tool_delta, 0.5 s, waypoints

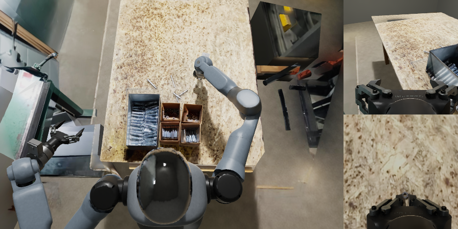R 196 1236 669, 6 97 25, 97 0 -24, 12. L -466 976 274, 30 56 77, 93 1 -37, 103. Camera 1248, 1 95 32, 100 -1 0

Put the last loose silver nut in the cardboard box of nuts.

R496500495500500500488
